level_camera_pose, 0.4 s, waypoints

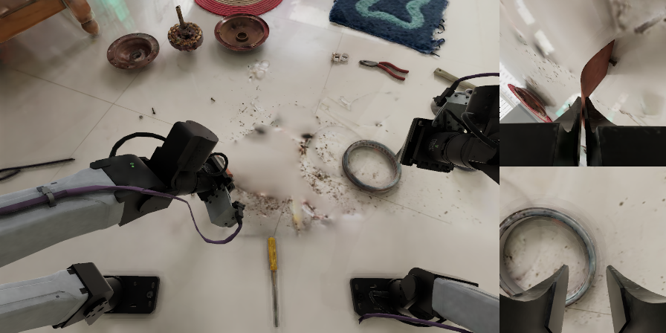R 383 481 243, 13 81 57, 98 0 -21, 41. L -73 480 227, 45 81 38, -69 58 -43, 3. Camera 551, 0 91 41, 100 0 0
R596620311513581557598500479041 L482620307545581538431558457003

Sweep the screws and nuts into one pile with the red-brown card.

R596620311512581557598500479040 L463623293541585533428552454000
